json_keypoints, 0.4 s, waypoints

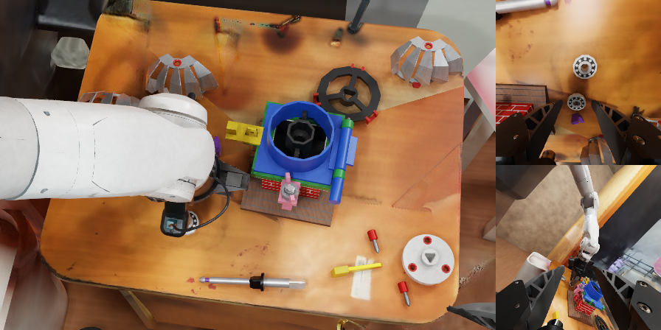R 204 -189 215, 37 93 8, 69 -33 64, 51. L 450 73 34, 24 -7 -97, 22 98 -1, 50. Camera 95 19 924, 39 -1 -92, -2 -100 0
{"right": {"points": [160.2, -299.7, 206.5, 179.8, -176.9, 192.7, 229.0, -200.2, 238.2]}, "left": {"points": [421.1, 81.2, 150.2, 457.2, 107.5, 33.5, 441.9, 39.0, 34.4]}}

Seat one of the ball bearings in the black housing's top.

{"right": {"points": [160.1, -299.7, 206.5, 179.8, -176.9, 192.7, 229.0, -200.2, 238.3]}, "left": {"points": [424.4, 79.4, 138.1, 461.0, 105.5, 21.4, 445.4, 36.9, 22.4]}}
